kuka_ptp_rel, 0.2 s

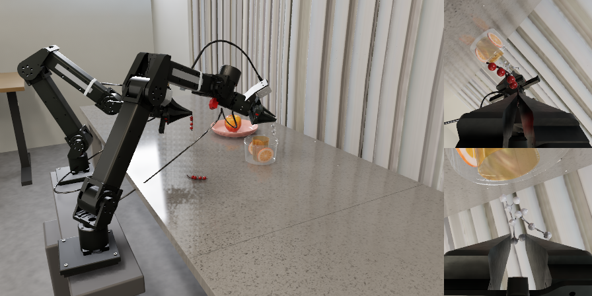R joints 30 124 105 -12 39 36, 567 -40 144, 88 -21 -43, 33 92 22, 17. L joints -22 66 24 33 3 41, 348 114 147, 92 -38 -14, 37 66 65, 2. Camera -31 -1004 457, 38 86 -34, 91 -41 0

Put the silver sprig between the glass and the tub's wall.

R: PTP_REL {A1 -0.07, A2 0.52, A3 -2.73, A4 3.21, A5 -0.08, A6 -0.04}
R: GRIP(0.0)
L: GRIP(0.0)
